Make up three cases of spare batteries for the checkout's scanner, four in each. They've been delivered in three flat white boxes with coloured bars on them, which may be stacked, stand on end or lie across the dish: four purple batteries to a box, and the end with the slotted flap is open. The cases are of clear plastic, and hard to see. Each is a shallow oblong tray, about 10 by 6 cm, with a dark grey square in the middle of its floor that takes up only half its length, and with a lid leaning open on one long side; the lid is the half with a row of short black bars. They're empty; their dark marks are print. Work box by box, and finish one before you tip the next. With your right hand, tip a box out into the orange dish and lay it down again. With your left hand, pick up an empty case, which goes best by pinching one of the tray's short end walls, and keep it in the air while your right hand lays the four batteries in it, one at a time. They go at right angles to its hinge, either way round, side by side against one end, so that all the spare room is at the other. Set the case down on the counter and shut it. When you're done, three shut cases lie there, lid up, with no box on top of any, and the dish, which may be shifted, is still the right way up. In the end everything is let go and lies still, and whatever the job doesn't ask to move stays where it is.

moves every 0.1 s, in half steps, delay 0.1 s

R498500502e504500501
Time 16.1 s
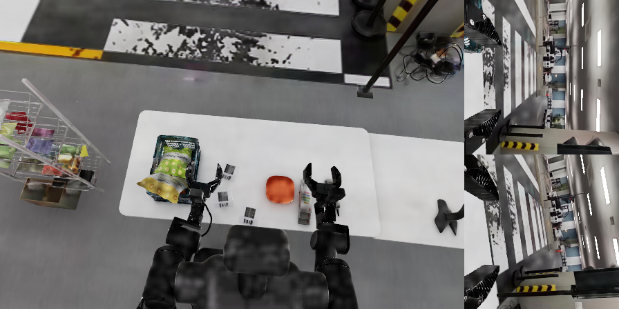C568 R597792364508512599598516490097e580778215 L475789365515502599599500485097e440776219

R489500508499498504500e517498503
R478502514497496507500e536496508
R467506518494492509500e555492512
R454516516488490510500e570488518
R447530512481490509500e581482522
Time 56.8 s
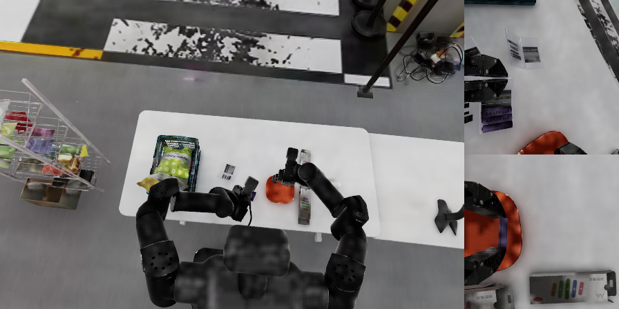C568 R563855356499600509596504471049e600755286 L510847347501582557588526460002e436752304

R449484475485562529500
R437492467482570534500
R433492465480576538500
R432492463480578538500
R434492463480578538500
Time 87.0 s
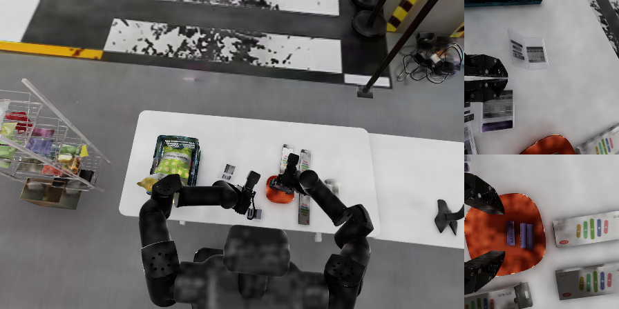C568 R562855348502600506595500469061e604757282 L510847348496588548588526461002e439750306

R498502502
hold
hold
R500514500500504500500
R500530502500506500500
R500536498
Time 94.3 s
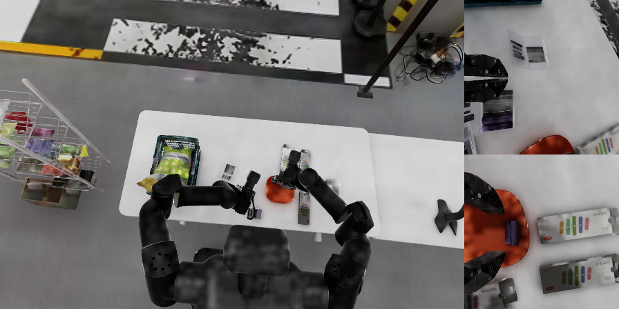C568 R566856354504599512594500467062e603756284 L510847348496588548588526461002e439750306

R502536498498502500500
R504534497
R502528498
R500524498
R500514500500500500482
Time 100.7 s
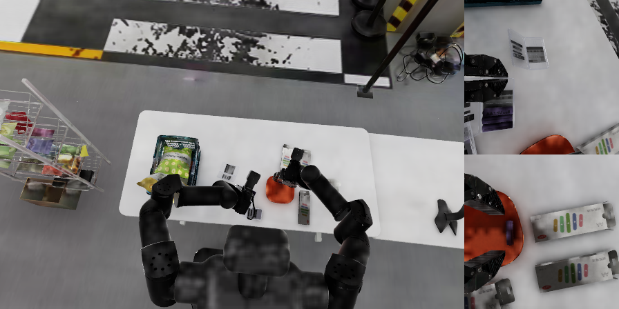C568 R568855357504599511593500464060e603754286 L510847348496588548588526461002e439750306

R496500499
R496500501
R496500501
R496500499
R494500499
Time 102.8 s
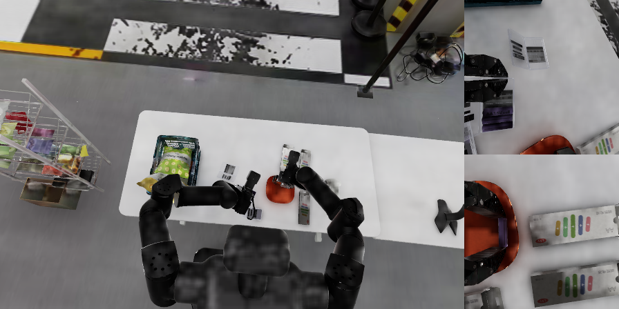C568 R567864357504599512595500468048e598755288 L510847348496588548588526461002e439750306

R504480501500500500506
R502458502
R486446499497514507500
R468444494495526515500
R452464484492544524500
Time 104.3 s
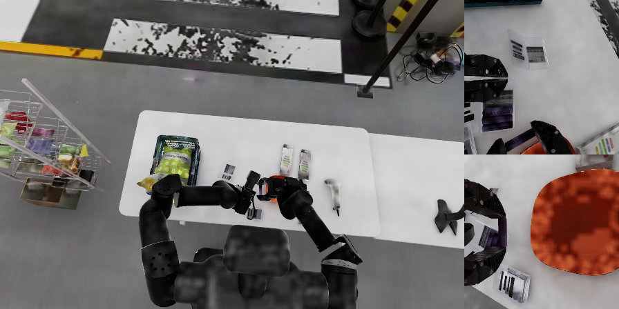C568 R531848343450585516482509402048e593775257 L510847348496588548588526461002e439750306

R451488478490546526500
R447490497495528515500
R435494512496514509500
R451502519499506504500
R472510513e500496522
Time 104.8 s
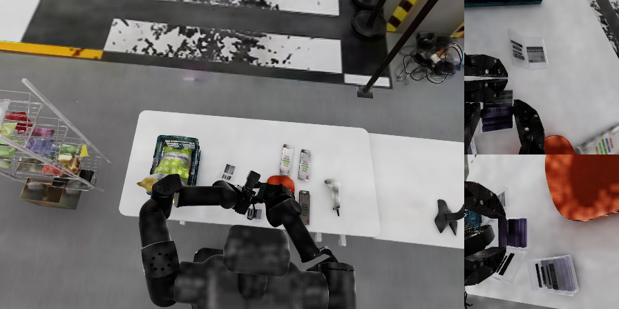C568 R518847343444579524459500409048e582780250 L510847348496588548588526461002e439750306

R491510506e515494516
R501502504
hold
hold
hold
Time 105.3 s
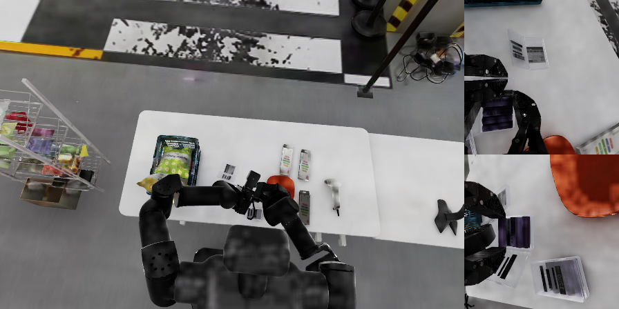C568 R517848343444579524459499409048e582780252 L510847348496588548588526461002e439750306

hold
R500498500500500500514
R500498500500500500508
R500498500500500500505
hold
hold
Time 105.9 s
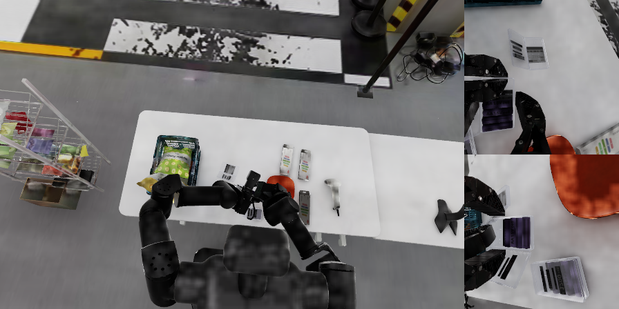C568 R517848344444579525459499409056e583780251 L510847348496588548588526461002e439750306

hold
R515488493
R530476486
R561484475
R583496463
R577506466
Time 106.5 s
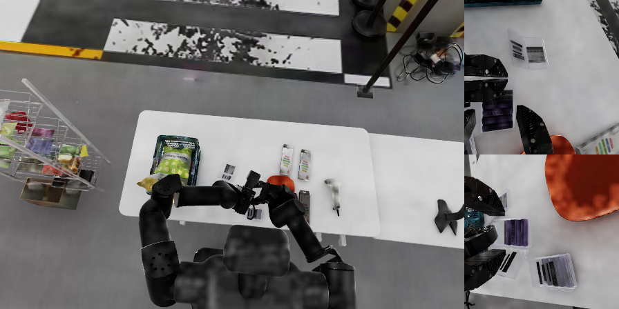C568 R527845339444579524460499409056e588779248 L510847348496588548588526461002e439750306

R555506476
R524502488
R511502494
hold
hold
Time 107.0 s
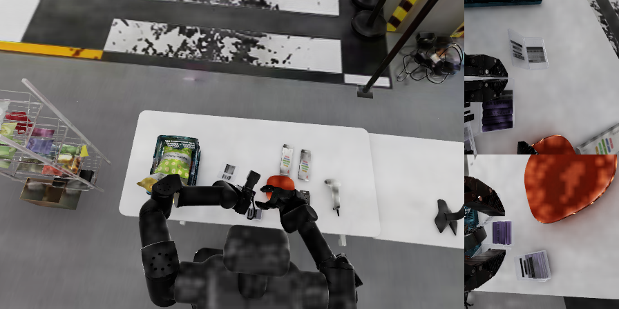C568 R534845336444579524459499409056e595777242 L510847348496588548588526461002e437750306

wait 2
R508500497502494498500 L484488489500496498498
R515502495505488495500 L468478479499494496498
R529504493508476488500 L443476466499488492498
R540504487509466482500 L431478454496484489498
R556506484512456477500 L423490447496484489498
R560506481514448475500 L425496446496484489498
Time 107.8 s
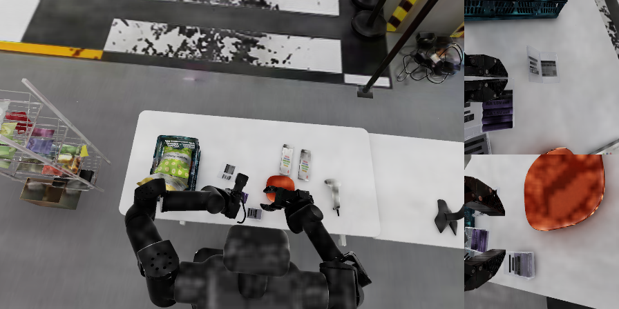C568 R541846333447583517484510402056e604773244 L496842340497589546594519471002e422748300

R568508482515446471506 L423506445496484489498
R566506482515446473506 L421512447496484489498
R567506480515446473507 L430538450496486491498
R570508481515448473500 L439560454497488492498
R566506480513448473500 L452570460495490495498
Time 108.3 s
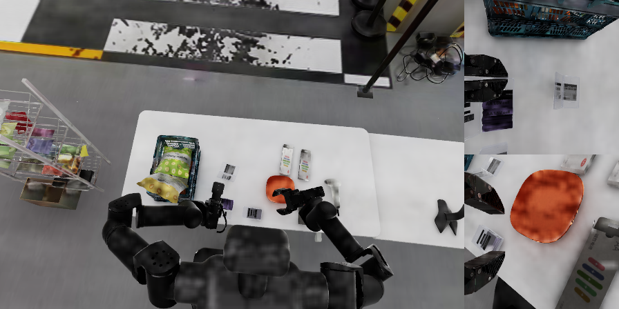C568 R556847328461592508530521407063e617764248 L480846329500590544598509482002e407746289

R566506480513446473500 L456570471495492495498
R566506482515446473500 L475554484496496491498
R568506482515448473500 L482544493498498488498
R566504480513448473506 L490530500501498494498
R564502480513446473506 L487524498
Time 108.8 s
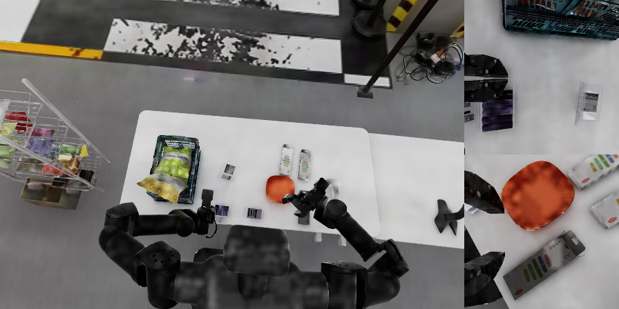C568 R575849322483598507578517440065e627753251 L474860325507590542599499486002e404749283

R562502483516446475507 L495514497498500500514
R560502481514448475500 L498506498498500500510
R551502481510454478500 L496502499500500502508
R542502486511462482500 L496502501
R531502490508474488500
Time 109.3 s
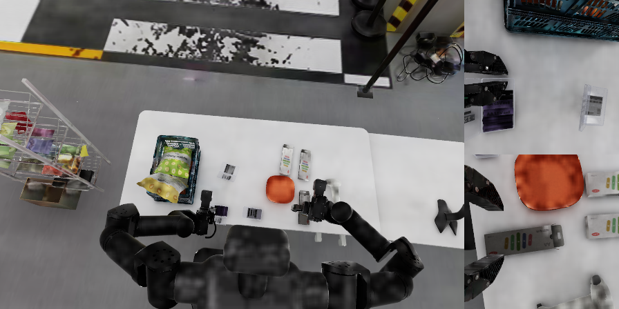C568 R589849318500599516598503480072e632746251 L474861325506591542599500486011e404750282

R519502491503482491500 L496502499
R507500495501492496500 L496502499
hold
hold
hold
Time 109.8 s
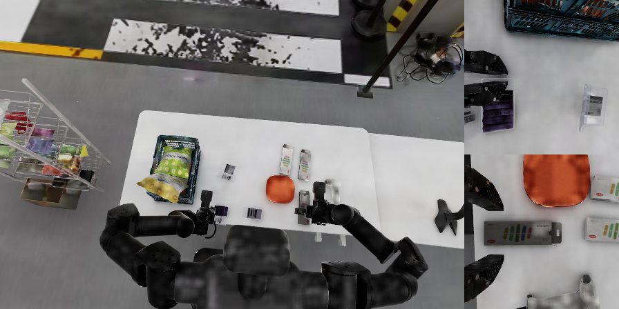C568 R591849317502599517599500488072e634744250 L474862324506591542599500486011e404749282

hold
L498478500
L500458500
L514440485489502494500
L525432469480502491500
L537444449465504486496
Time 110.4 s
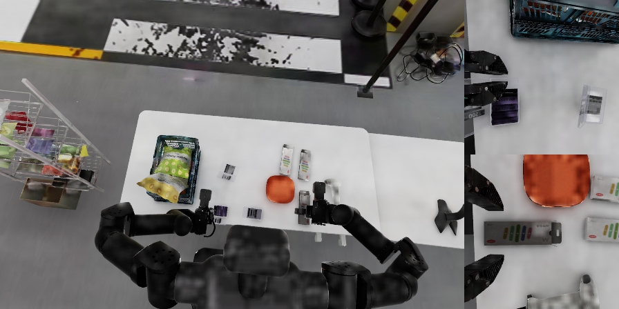C568 R591849317502598517599500488072e634744250 L474853320507594534599497486011e401745283

L550462426452506482500
L543470431454506484490
L540474438461506485493
L519500446478504492500
L503520451493502497500
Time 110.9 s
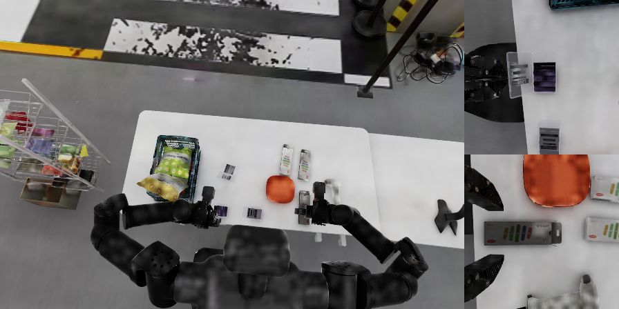C568 R591849317502598517599500488072e634744250 L483847302520598499597480486000e400741285

L499540462
L503550481
L502554500
L500552498
L501530508
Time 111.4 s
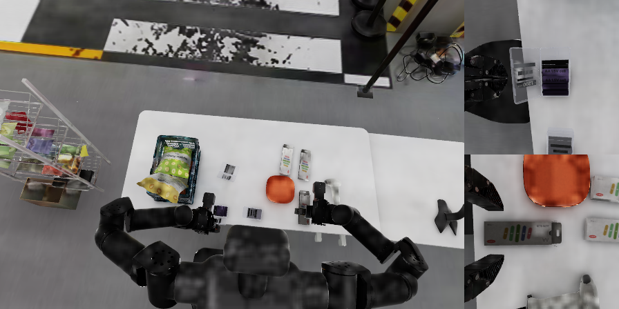C568 R591849317502598517599500488072e634744250 L483859298521598497597479486000e402744285

L503510518
L506484523
L509468527
L509462527
L509462529
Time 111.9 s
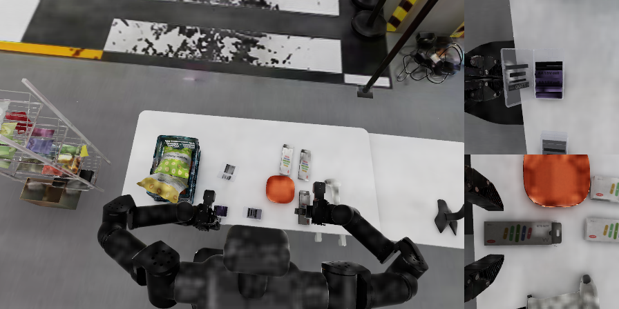C568 R591849317502598517599500488072e634744250 L483856302520598497597480487000e404744287

L508464531
L508466535
L511476549
L513484561
L512504569
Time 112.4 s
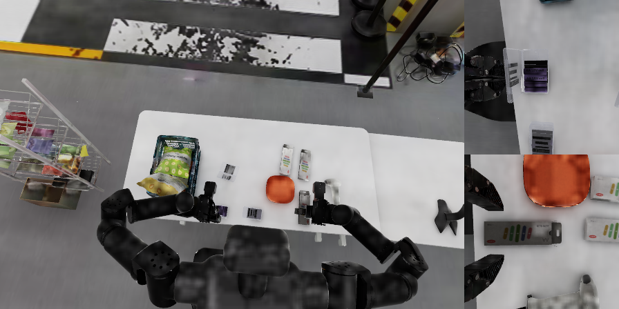C568 R591849317502598517599500488072e634744250 L485850311520598496597480487000e406742291

L512520567
L507530552
L504532536
L501520518
L501508504
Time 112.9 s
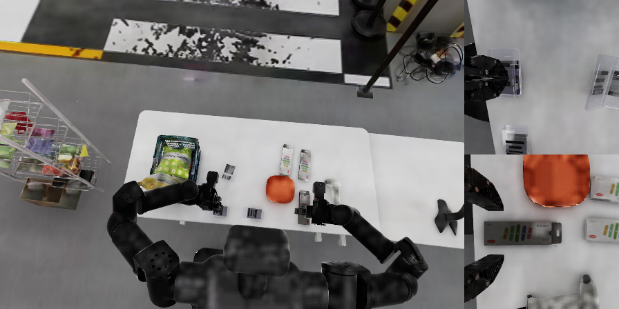C568 R591849317502598517599500488072e634744250 L486857323520598497597479487000e412744296

hold
L504500497
L504498497
L502506500
L502512500
L500510498
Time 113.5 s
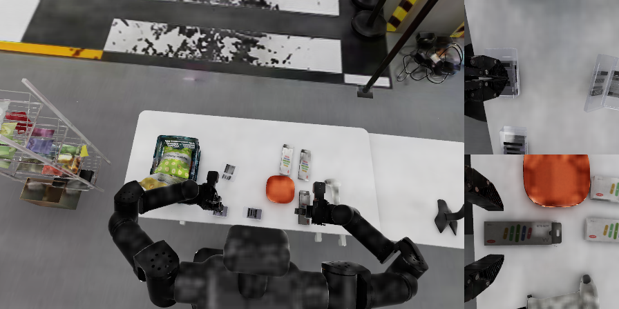C568 R591849317502598517599500488072e634744250 L486858323521598497597479486000e413744296

L500506498
L500508500
L500510500
L500500500
L500500500
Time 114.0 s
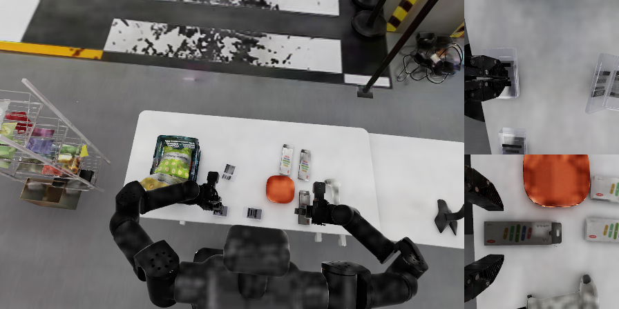C568 R591849317502598517599500488072e634744250 L487859323521598497597479486000e413744296

L500498500
hold
L500484500
L500470500
L503450504
L503438504
L505458505
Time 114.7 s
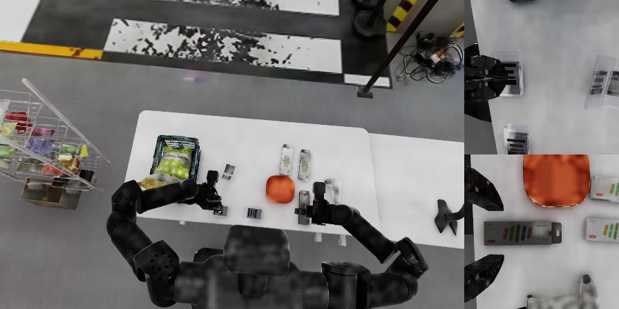C568 R591849317502598517599500488072e634744250 L486851322520598497597480487000e411742296

L505482505
L502496500
hold
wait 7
R503524504 L499490518504502501514
R503546508 L499482537508502501506
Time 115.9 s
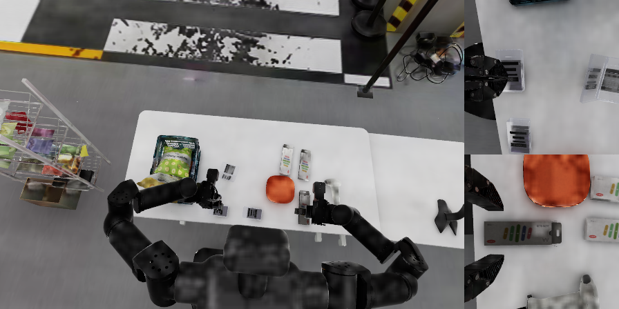C568 R592851317502598518599500488072e633745250 L486848323520598498597480486001e410740297

R501560506 L497476574519504503506
R501562508 L493474597525506506500
R501550506 L494482611527506505505
R500536502 L492494615527508505505
R500518502500498500472 L490500616528508507508
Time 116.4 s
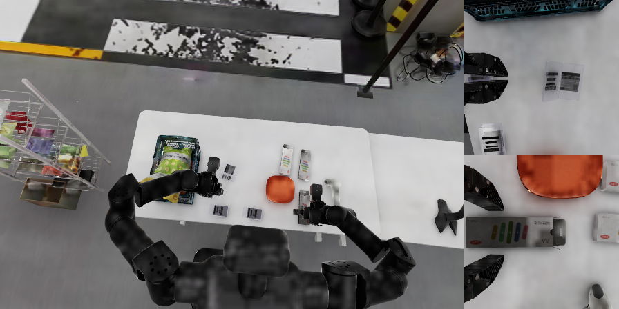C568 R592863318502598517599500488072e629750252 L485843344518597515597486478007e412738300

R498506502500498500472 L490500616530506507506
R499500504500500500478 L491516607528506507508
R499500504500500500491 L490530601523504506506
R498482502500500500491 L493530572517504505505
R498462502500500500491 L490526548513502504500
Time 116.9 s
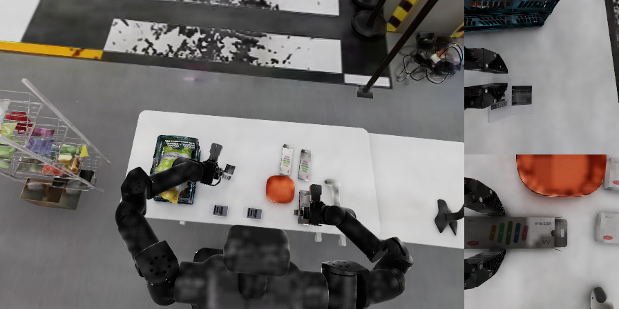C568 R592864318502599517599500488054e629750252 L484846373514591538595498470018e420739305

R487430504502502500490 L495520519
R473410507 L496512503
R436422505502506502490 L498504498
R412442506502510502490
R386472500503512504490
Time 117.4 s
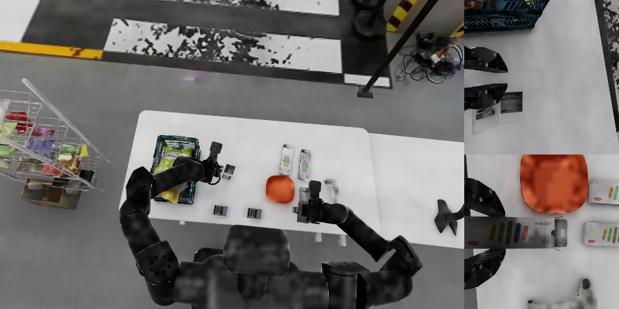C568 R582847318504598517599499483054e629749252 L483848376514590541595499469019e423740306

R380490499503512504490
R385510494500510502490
R393522495500510502490
R422526494500508502490
R448526493
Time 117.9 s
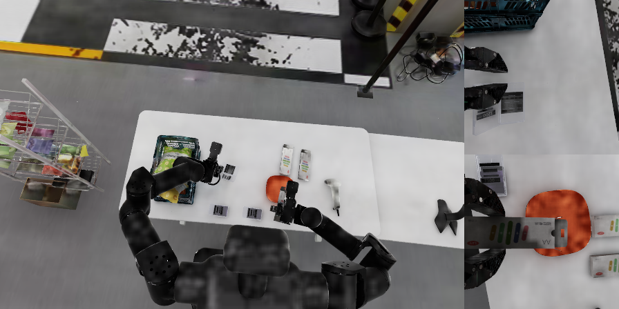C568 R557849318505598518596500473054e618761254 L483849376514590540595499469019e423740306

R479516498
R492506499
hold
hold
hold
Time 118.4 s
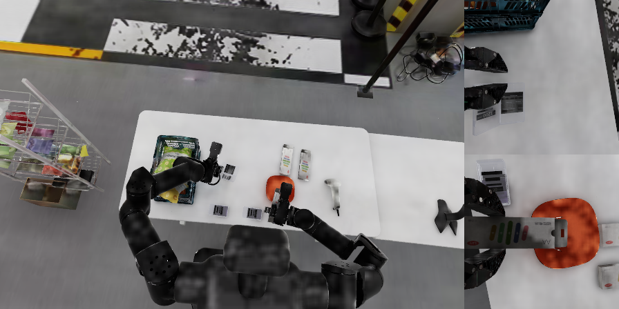C568 R554851317505598518596500473054e614764256 L483849376514590540595499469019e423740306

hold
R500502502492502503490
R500504502485502505490
R506504509479500506490
R504504513473500507490
R507496517475500507490
R506486519479500506490e493480552
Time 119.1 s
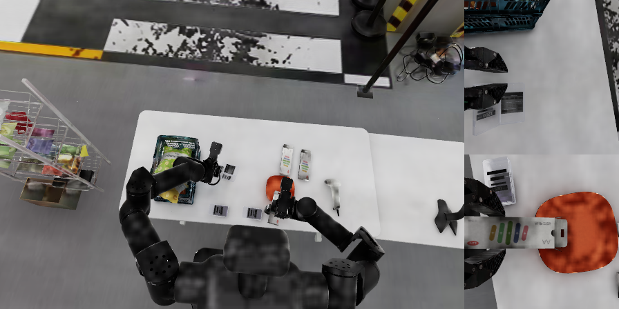C568 R554852317499600497596500473054e612763263 L483849376514590540595499469019e423740306

R507484515481502506490e497476551
R507484515481500506490
R504486511481500506490
R504488511484500503490
R503492508492500501490e499482527
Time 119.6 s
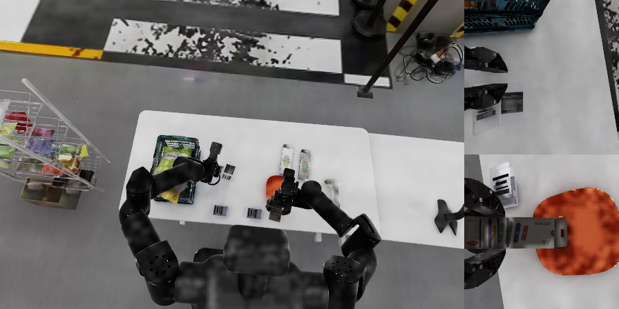C568 R555849319494598479596500472054e610760273 L483849376514590540595499469019e423740306

R501496504e505484515
R504498501
R502500500
hold
hold
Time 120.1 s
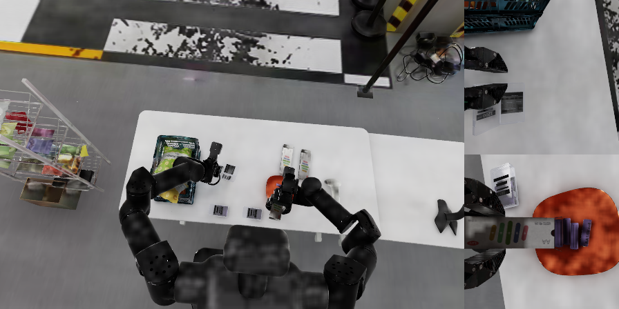C568 R555848319494597478596500472054e611757275 L483849376514590540595499469019e423740306

R502476498504500499490
R502454498508500499490
R532438498518494497490
R566434496524490496490e585438462
R603460498530488495490e594424448
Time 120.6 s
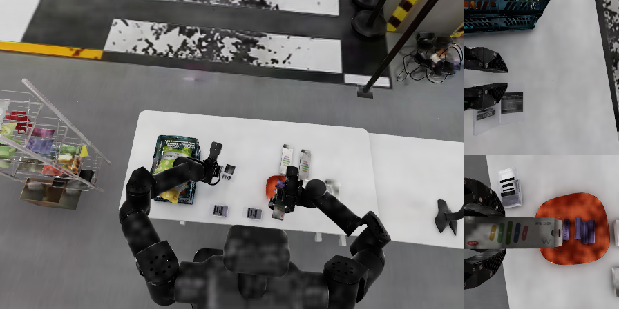C568 R561837319496599489597501475054e619752269 L483849376514590540595499469019e423740306

R622484498533486492490
R618524489527486491490
R603552487523486494490
R577586486515490495490
R558606483509494496490
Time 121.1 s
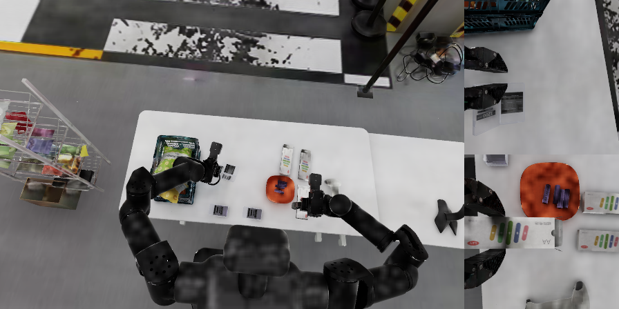C568 R588844321502599515599500487054e633741258 L483849376514590540595499469019e423740306

R528602485
R512588488
R499562494
R501542494
R499522496502500500515
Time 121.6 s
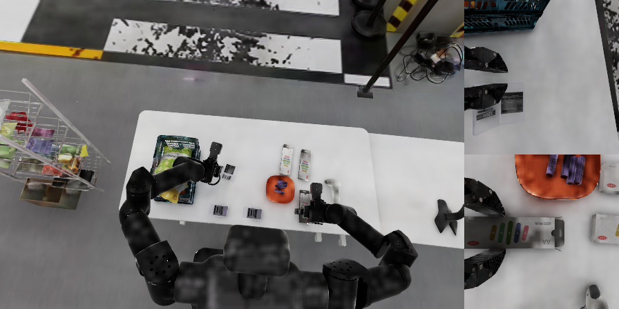C568 R592863319502599517599500488054e630746256 L483849376514590540595499469019e423740306

R499510496502500500515
R497504494500500500513
R498502498500500500506
R498500498
hold
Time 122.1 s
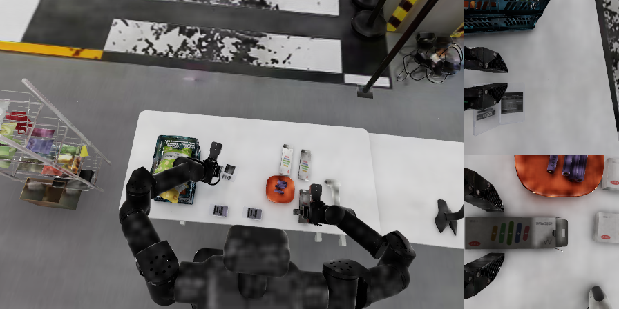C568 R592864319502598518599500488068e630747256 L483849376514590540595499469019e423741306

hold
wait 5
R500480500 L508512511
R500458500 L518524519
R468458528494504501500 L525536526
R435466556490510502500 L524544530
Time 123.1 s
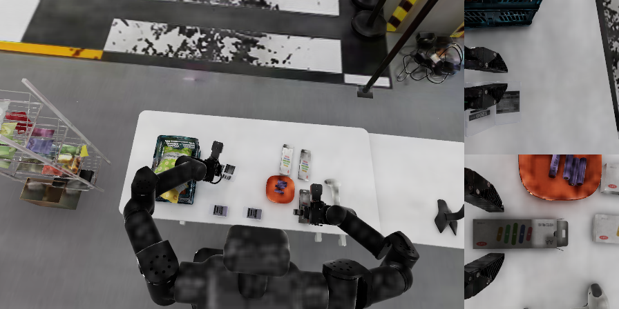C568 R591859318503599514599499487068e628747259 L486853379514590540595499469019e428743307

R405478580491512506500 L514540520
R407488582489512504500 L504532509
R409492579487514504495 L498528502
R411492579489514504495 L502524500
R436494560492510501495 L502514498498498502481
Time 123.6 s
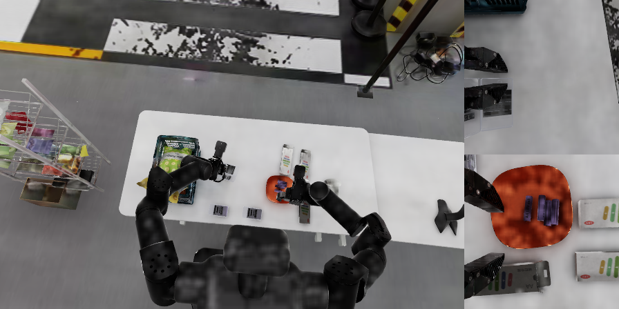C568 R567856336500600503597500475065e614755274 L488861382514590541595499469019e437746308

R455496543494506501500 L502504500498498500481
R483500519 L502500500500500500487
R494498509
L504476497
L507454495
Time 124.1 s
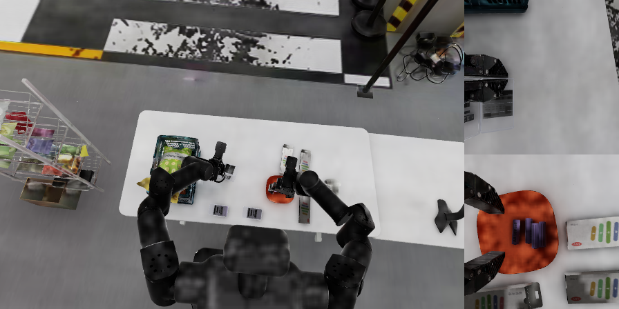C568 R561856342500600500596500472063e605756282 L487861381512591540595500470002e438747308

L534450463503506508498
L558458427507510515498
L583470396504512513498
L578476390505512515498
L576478393505512517498
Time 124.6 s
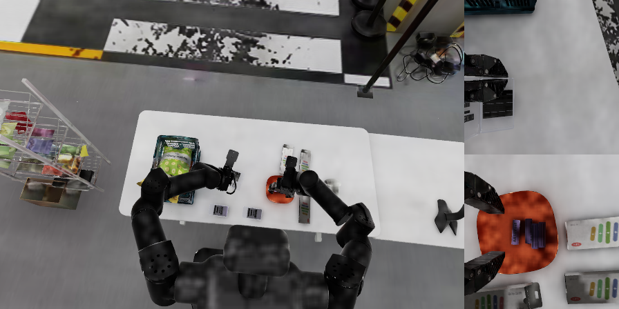C568 R561856342500600500596500472063e605756282 L498851365502589545593515466002e434746307

L579478394505512515498
L558484418504510509498
L542490440501506508498
L519496472
L514498487
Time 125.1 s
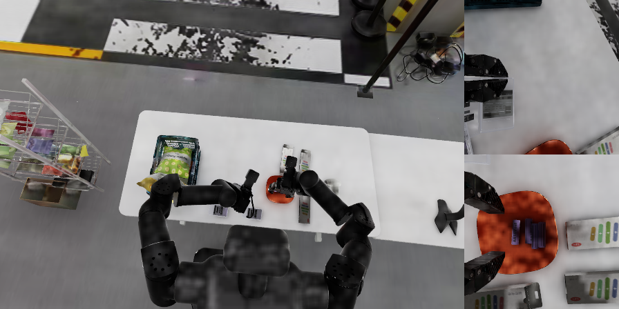C568 R561856342500600500596500472063e604756282 L510847348496588548588526461002e439750306

hold
hold
R502508512500506500500
R504514524500512500500
R504526520500510500500
R504536509
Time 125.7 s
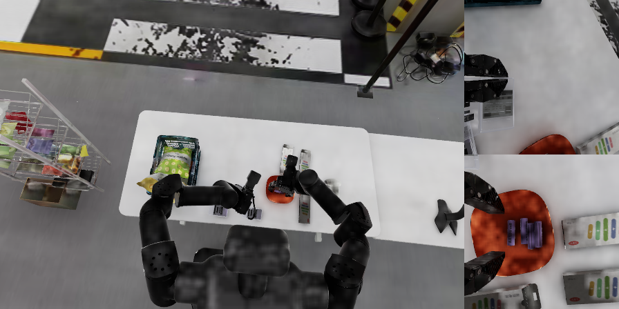C568 R561858345499600500595501467063e602757284 L510847348496588548588526461002e440750306

R504536499
R504530497
R502516500500500498482
R502506500500500498482
R500500502502500500486
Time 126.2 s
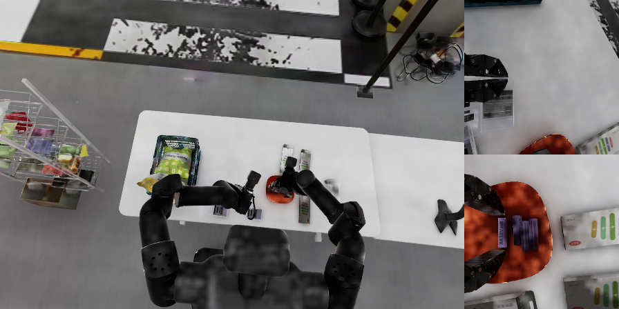C568 R562864345500600499594500467050e598758285 L510847347496588548588526461002e440750306

R502500502502500500494
hold
R504502499
hold
R502480500500502500506
R502458500
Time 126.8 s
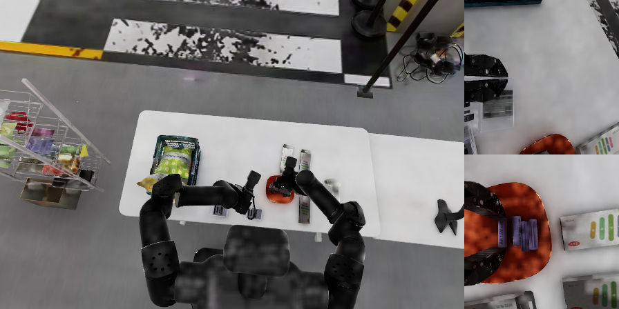C568 R562863344501600500594499467048e600758284 L510847347496588548588526461002e440750306

R490446500499514508500
R481448497496528513500
R476468488491544520500
R469484485490558526500
R467494477487568531500
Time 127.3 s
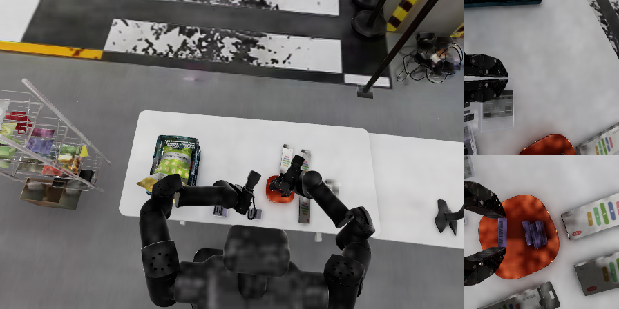C568 R557853343486599497579509439048e605760277 L510847347496588548588526461002e440750306

R463494474486574533500
R463492476486576533500
R461492477486576535500
R461490475486576535500
R461492473484576533500
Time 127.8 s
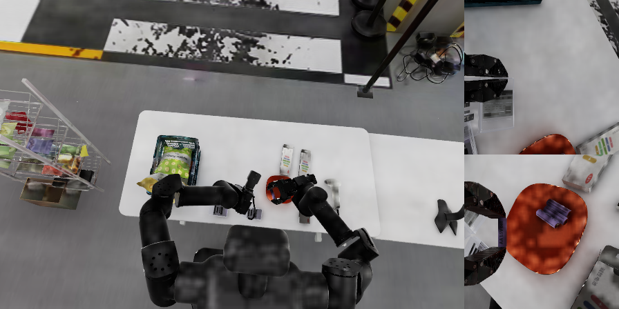C568 R549851338457590505517514402048e606768259 L510847347496588548588526461002e440750306

R459490477486568533500
R462490478489562530500
R471492485490552524500e448534426
R469494485491542520500e442532437
R464496502496526513500
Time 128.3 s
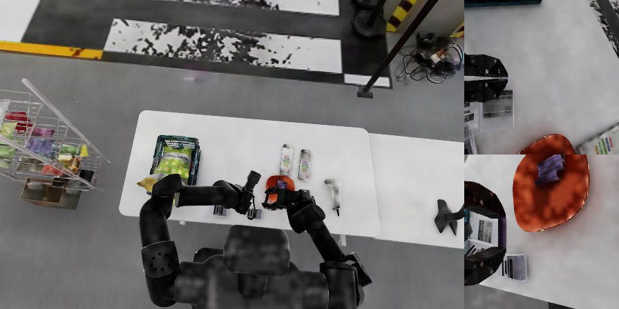C568 R540850334444580523464502407048e600775243 L510847347496588548588526461002e440750306

R457500512499510506500
R472498513
R487498506
hold
R498498502
